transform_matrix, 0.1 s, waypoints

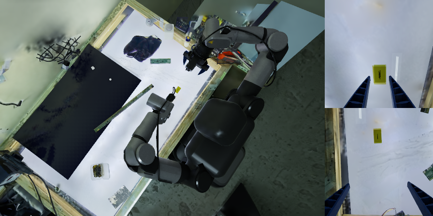R 301 -278 130, 0 30 -95, 100 0 0, 100. L 299 40 36, 0 0 -100, -100 0 0, 32. Camera 225 126 1114, 8 -11 -99, -81 -59 0
right matrix: 0.002 1.000 -0.002 0.301 0.955 -0.001 0.298 -0.278 0.298 -0.002 -0.955 0.130; gripper: 0.100
left matrix: -0.002 -1.000 0.000 0.299 -1.000 0.002 0.004 0.040 -0.004 0.000 -1.000 0.036; gripper: 0.032

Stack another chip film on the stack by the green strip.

right matrix: 0.003 1.000 -0.002 0.301 0.957 -0.003 0.290 -0.279 0.290 -0.003 -0.957 0.131; gripper: 0.101
left matrix: -0.005 -1.000 -0.005 0.299 -1.000 0.005 -0.002 0.039 0.002 0.005 -1.000 0.037; gripper: 0.031
